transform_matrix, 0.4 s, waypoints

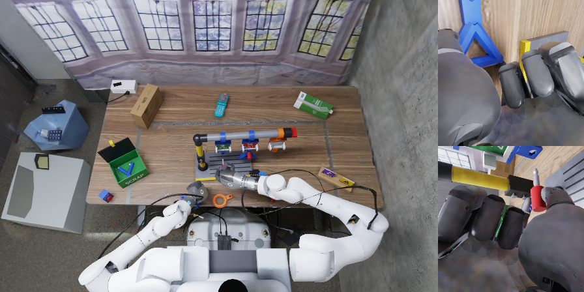R 421 31 180, 83 21 -52, 9 -96 -25, 15, tips -49 -148 236, -47 -173 236, -21 -141 139, -5 -146 136, 10 -155 126. L 342 176 18, 30 40 -87, 80 -60 0, 70, tips -55 124 231, -56 209 230, -19 148 133, 3 148 132, 18 157 122. Camera -38 34 1387, 43 1 -90, -1 -100 -2
right matrix: 0.551 0.093 0.829 0.421 -0.160 -0.964 0.214 0.031 0.819 -0.250 -0.516 0.180; gripper: 0.015; thumb: -0.049 -0.148 0.236; index: -0.047 -0.173 0.236; middle: -0.021 -0.141 0.139; ring: -0.005 -0.146 0.136; little: 0.010 -0.155 0.126
left matrix: 0.517 0.802 0.300 0.342 0.697 -0.598 0.397 0.176 0.497 0.004 -0.867 0.018; gripper: 0.070; thumb: -0.055 0.124 0.231; index: -0.056 0.209 0.230; middle: -0.019 0.148 0.133; ring: 0.003 0.148 0.132; little: 0.018 0.157 0.122

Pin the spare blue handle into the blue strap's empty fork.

right matrix: 0.553 0.094 0.828 0.420 -0.159 -0.963 0.216 0.032 0.818 -0.251 -0.517 0.179; gripper: 0.000
left matrix: 0.512 0.806 0.297 0.342 0.699 -0.592 0.401 0.178 0.499 0.002 -0.867 0.040; gripper: 0.027
